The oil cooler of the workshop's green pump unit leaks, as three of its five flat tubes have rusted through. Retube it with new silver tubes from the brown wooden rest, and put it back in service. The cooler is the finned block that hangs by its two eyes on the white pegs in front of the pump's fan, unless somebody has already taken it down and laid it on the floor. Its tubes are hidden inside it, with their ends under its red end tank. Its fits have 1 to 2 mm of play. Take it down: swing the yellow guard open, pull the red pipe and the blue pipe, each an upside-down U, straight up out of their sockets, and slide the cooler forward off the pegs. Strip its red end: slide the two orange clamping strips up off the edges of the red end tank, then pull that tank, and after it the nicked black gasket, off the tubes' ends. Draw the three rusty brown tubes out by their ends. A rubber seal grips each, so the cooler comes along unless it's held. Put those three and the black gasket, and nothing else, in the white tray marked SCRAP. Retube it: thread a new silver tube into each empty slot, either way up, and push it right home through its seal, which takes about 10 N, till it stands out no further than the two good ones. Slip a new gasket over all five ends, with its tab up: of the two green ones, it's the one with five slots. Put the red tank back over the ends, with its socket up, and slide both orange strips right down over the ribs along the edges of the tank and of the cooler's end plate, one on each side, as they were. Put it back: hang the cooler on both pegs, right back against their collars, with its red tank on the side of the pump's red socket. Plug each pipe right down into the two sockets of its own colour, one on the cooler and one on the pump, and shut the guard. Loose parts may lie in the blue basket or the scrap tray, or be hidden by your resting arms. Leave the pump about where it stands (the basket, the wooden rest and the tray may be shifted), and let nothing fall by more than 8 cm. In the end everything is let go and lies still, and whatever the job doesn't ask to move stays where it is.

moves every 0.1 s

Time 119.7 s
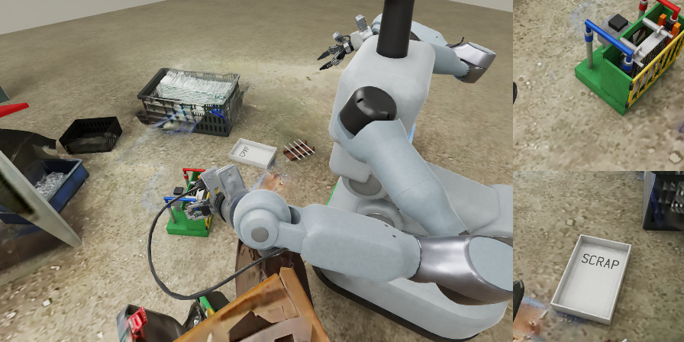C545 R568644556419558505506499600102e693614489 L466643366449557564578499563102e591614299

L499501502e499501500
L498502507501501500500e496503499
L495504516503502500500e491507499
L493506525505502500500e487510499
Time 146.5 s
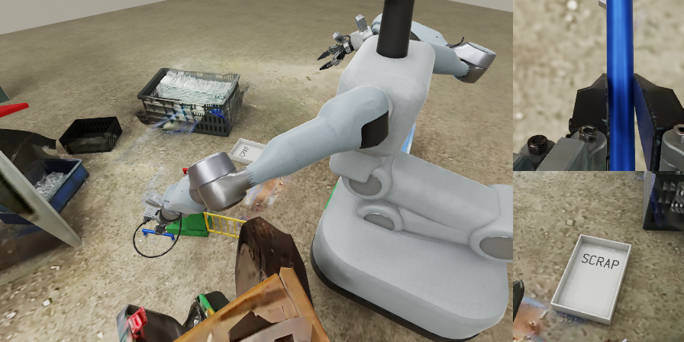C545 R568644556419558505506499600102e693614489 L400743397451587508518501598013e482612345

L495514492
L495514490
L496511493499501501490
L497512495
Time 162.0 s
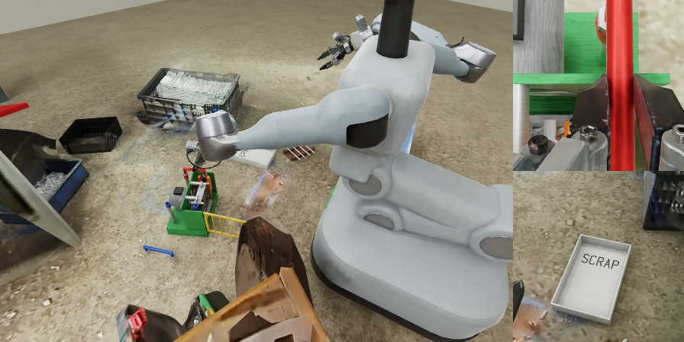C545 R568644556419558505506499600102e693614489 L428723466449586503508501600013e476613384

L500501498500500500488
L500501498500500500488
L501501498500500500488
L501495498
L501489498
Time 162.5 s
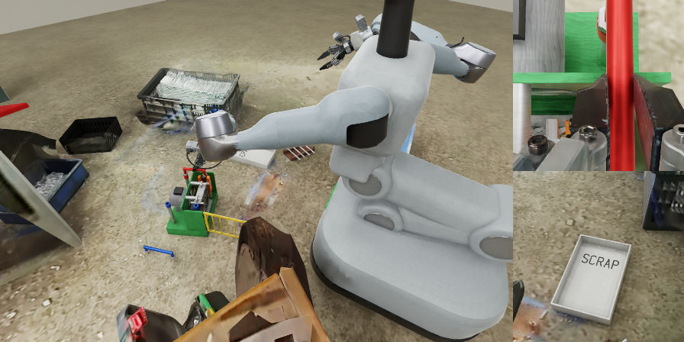C545 R568644556419558505506499600102e693614489 L428722466449586503508501600013e476612384

L500489499
L500488500
L501486499
L500483500
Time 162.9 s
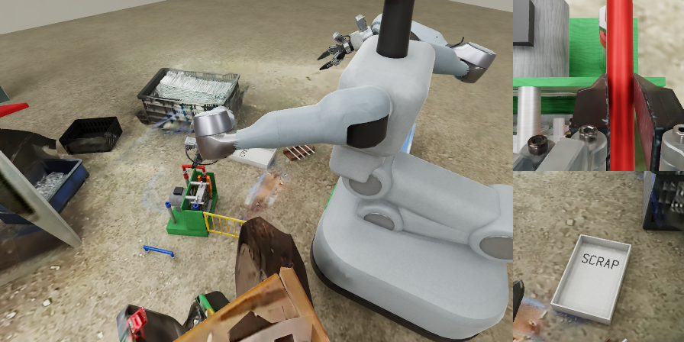C545 R568644556419558505506499600102e693614489 L428717466449586503508501600013e475610382

L500484500
L500488500
L500494500
L501498500
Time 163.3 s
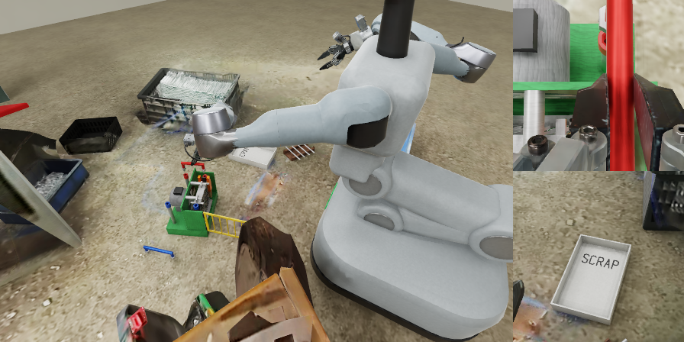C545 R568644556419558505506499600102e693614489 L428713466449586503508501600013e475608382

hold
hold
L506496498500501500490
L510494496500502500490
L513493496500503500490
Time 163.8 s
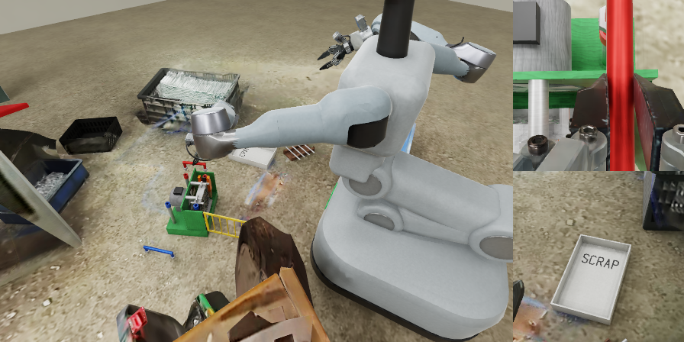C545 R568644556419558505506499600102e693614489 L431712465449586504510501600013e475607380

L513493496500503500490
L513493496500503500490
L513493496500503500490
L513493496500503500490
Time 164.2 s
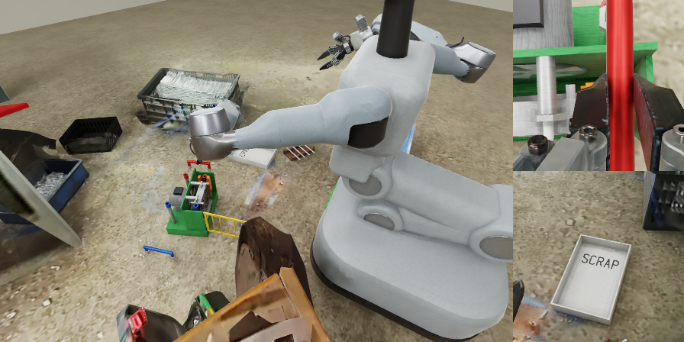C545 R568644556419558505506499600102e693614489 L436709464450586506514501599013e474605376

L510495497
L510497497500502500490
L512498496499503500490
L514498495
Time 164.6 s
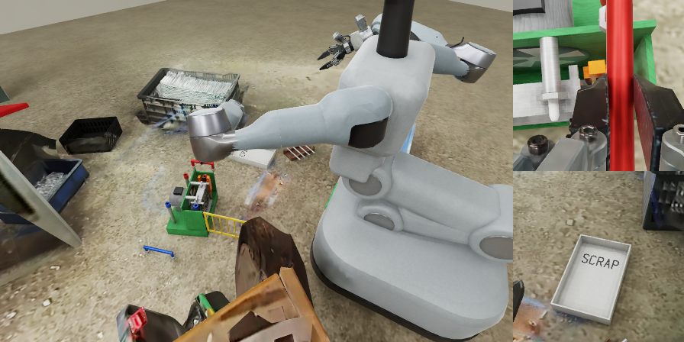C545 R568644556419558505506499600102e693614489 L441708463450586507517502599013e474604374

L514498495500503500490
L514499495500503500490
L515499495500503500490
L516498496500503501490
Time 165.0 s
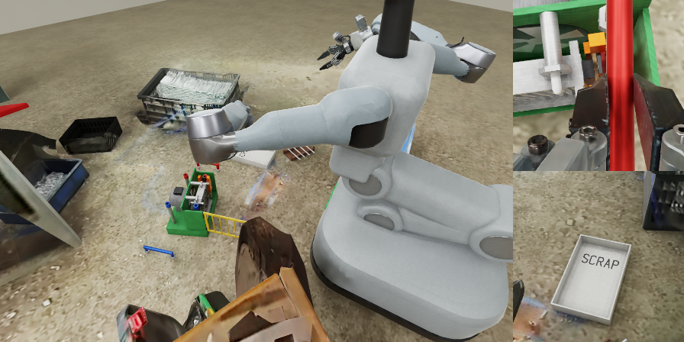C545 R568644556419558505506499600102e693614489 L446707461450586509521502598013e474603372

L511498496
L512501496500502500490
L512501496500503500490
L515502495500503500490
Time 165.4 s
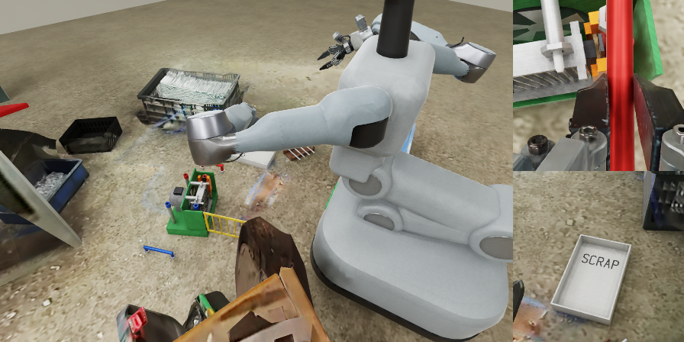C545 R568644556419558505506499600102e693614489 L450707460450586510524502597013e474603370

L515502496500503500490
L515503495500503499490
L515503494500503500490
L515502495500503500490
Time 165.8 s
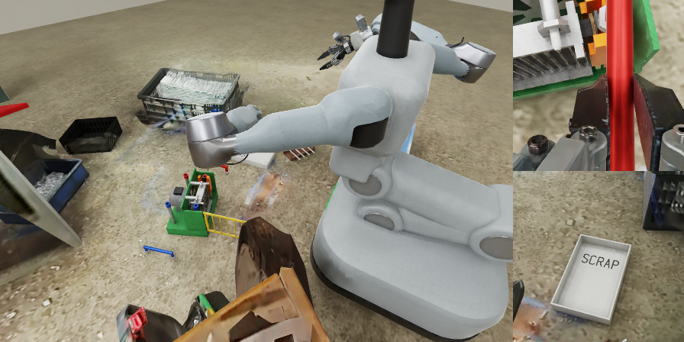C545 R568644556419558505506499600102e693614489 L457708459451586513528501596013e475603368

L514503495
L511506496500502500490
L511509496500503500490
L513511495500504499490
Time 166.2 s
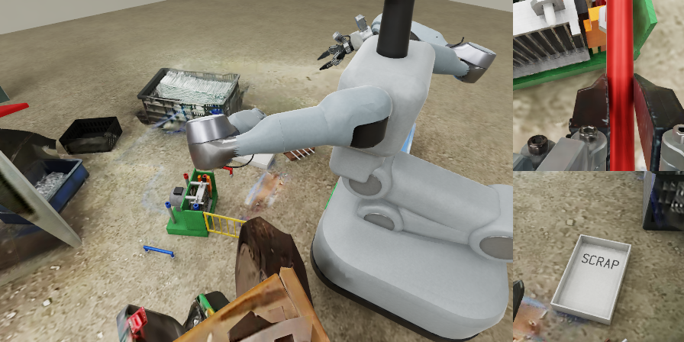C545 R568644556419558505506499600102e693614489 L461710457451586515532501595013e475603367

L513511495500504499490
L513511495499503500490
L513511495499503500490
L513511496500504500490
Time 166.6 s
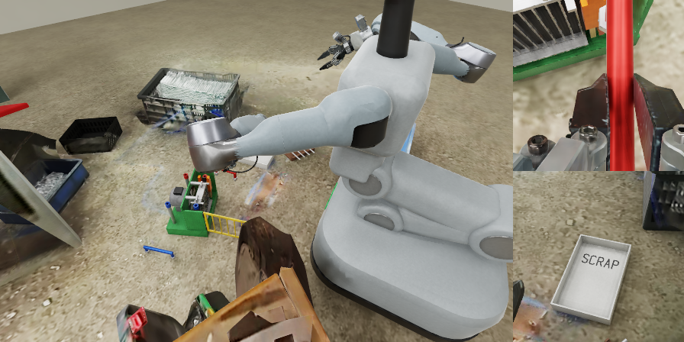C545 R568644556419558505506499600102e693614489 L465713456452586517537502593013e475605366

L511509497500503499490
L508511496500502499490
L506513498500503500490
L506516496499503500490
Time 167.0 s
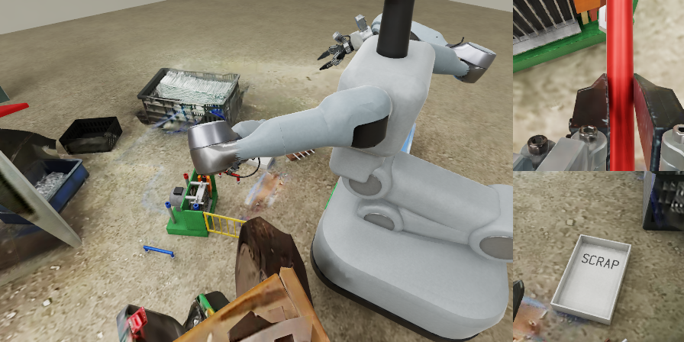C545 R568644556419558505506499600102e693614489 L469717455453586519541502591013e475607366

L505516497500503500490
L505515498500503500490
L505516496499502500490
L505516498500503500490
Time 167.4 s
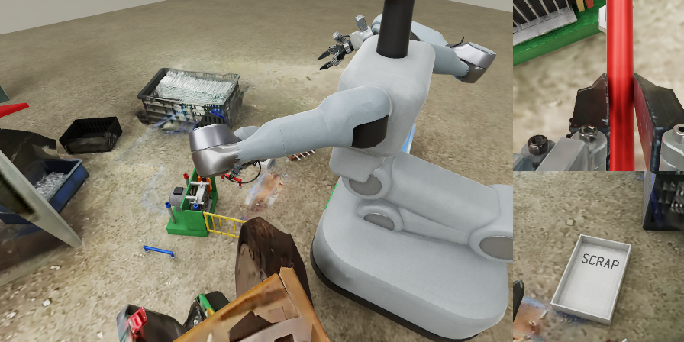C545 R568644556419558505506499600102e693614489 L470722455454586521544502590013e476609367

L504513498
L502513497500502500490
L501514499
L502517498499502500490
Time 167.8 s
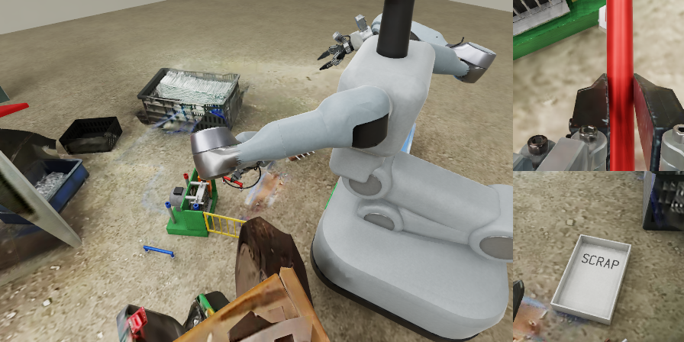C545 R568644556419558505506499600102e693614489 L472728455455586523547501588013e476612367

L502517498499503499490
L501516498500503500490
L501516498500502500490
L503517498499502500490
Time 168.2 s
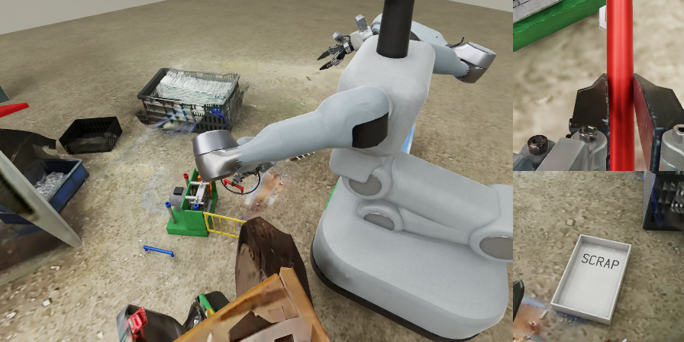C545 R568644556419558505506499600102e693614489 L473734455456586525551501586013e477614368

L501513498
L501514498500502500490
L501515499500503500490
L501517498
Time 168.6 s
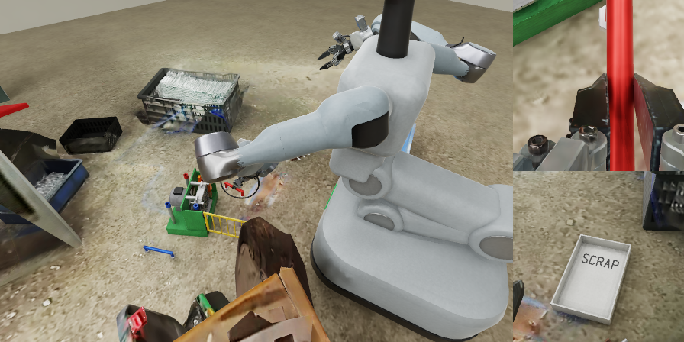C545 R568644556419558505506499600102e693614489 L473739455457586526553501585013e477617369

L502516498500503500490
L502516498
L501517497499502500490
L501517499500503500490
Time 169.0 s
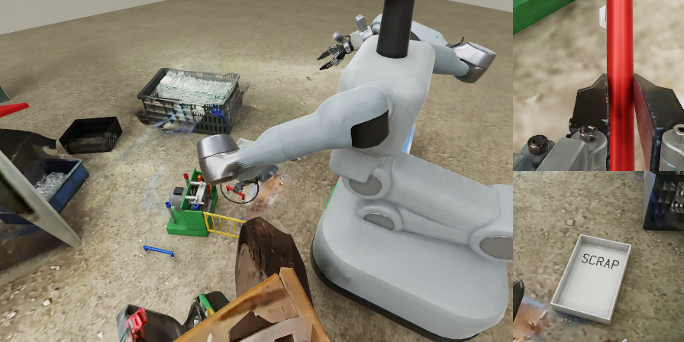C545 R568644556419558505506499600102e693614489 L474745455458586528557501582013e478619370

L501513498
L501514496499502500490
L502515499
L501516499500502500490
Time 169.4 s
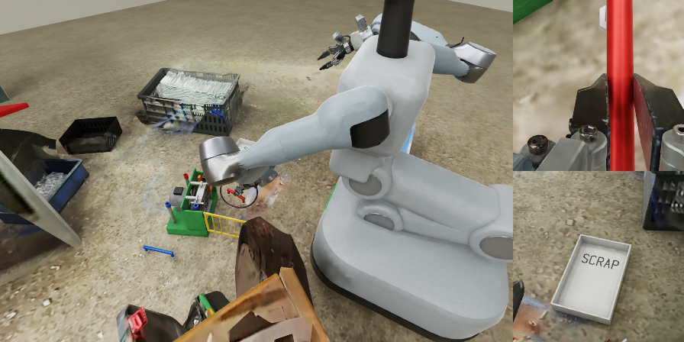C545 R568644556419558505506499600102e693614489 L475751454459586529559501581013e479622371

L501516498500503500490
L500516498
L501515498499502500490
L502513499
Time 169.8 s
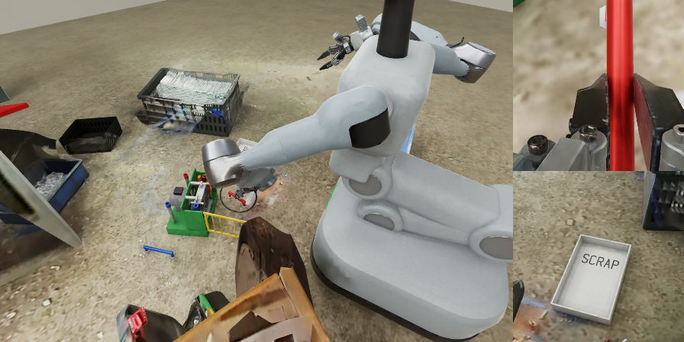C545 R568644556419558505506499600102e693614489 L475756454460586530561501579013e480625372

L501512498500502500490
L501508499
L500508498
L500508500
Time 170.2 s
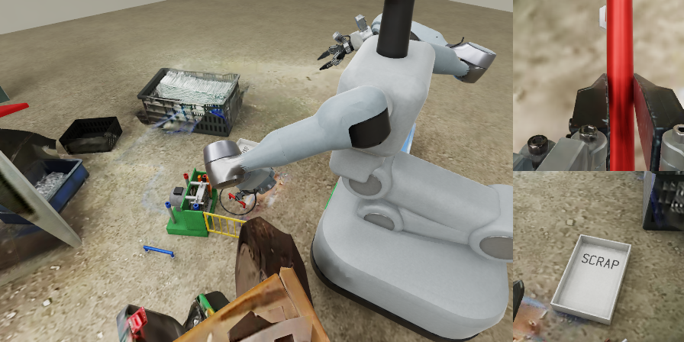C545 R568644556419558505506499600102e693614489 L475759454460586531563501578013e480626373

L500509499
L499508499
L500507499
L501507500500501500490
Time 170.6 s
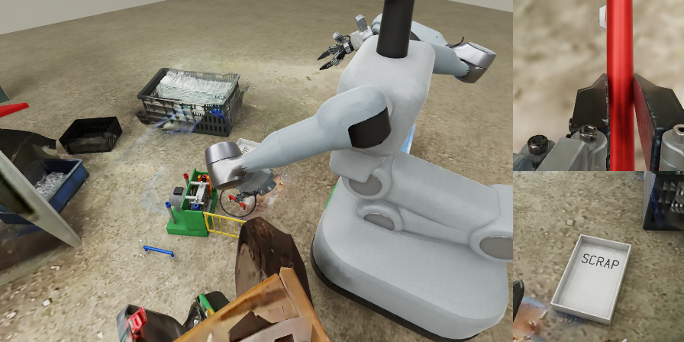C545 R568644556419558505506499600102e693614489 L476762454460586531563501578013e481628374

L501506500
L500506499
L500506499
L500506499
